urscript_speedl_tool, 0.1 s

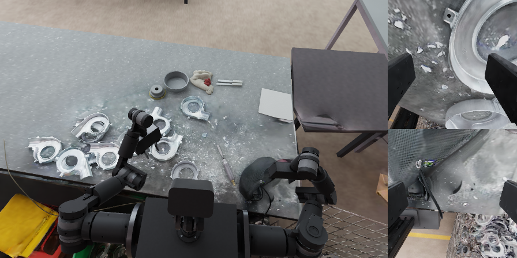R 431 1049 361, -2 100 1, 100 2 -5, 86. L -201 1151 546, 15 98 -15, 73 0 69, 64. Camera 1216, 2 86 52, 100 -2 0

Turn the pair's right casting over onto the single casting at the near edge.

speedl(in_tool([0.000, 0.000, 0.000, 0.00, 0.00, 0.00]), a=5) # right
rq_move(0) # right
speedl(in_tool([0.000, -0.003, 0.026, 0.00, -0.03, -0.02]), a=5) # left
rq_move(154) # left
